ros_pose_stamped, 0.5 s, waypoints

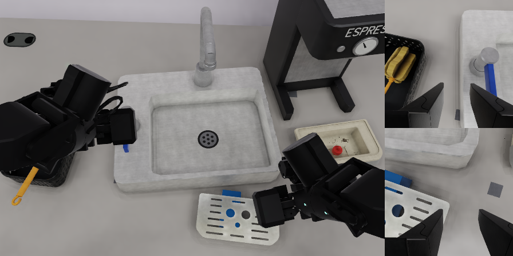R 216 -192 90, 34 11 -93, 25 -97 -2, 40. L 318 203 174, 60 7 -80, 12 -99 0, 30. Camera -4 -6 710, 52 2 -85, 4 -100 0
right_pose: {position: {x: 0.2160, y: -0.1916, z: 0.0895}, orientation: {x: -0.975, y: -0.125, z: -0.181, w: 0.032}}
right_gripper: {position: 0.0398}
left_pose: {position: {x: 0.3183, y: 0.2028, z: 0.1742}, orientation: {x: -0.946, y: -0.058, z: -0.317, w: 0.019}}
left_gripper: {position: 0.0300}

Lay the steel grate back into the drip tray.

right_pose: {position: {x: 0.1921, y: -0.1520, z: 0.0828}, orientation: {x: -0.989, y: 0.036, z: -0.142, w: -0.014}}
right_gripper: {position: 0.0399}
left_pose: {position: {x: 0.3183, y: 0.2028, z: 0.1743}, orientation: {x: -0.946, y: -0.058, z: -0.317, w: 0.018}}
left_gripper: {position: 0.0303}
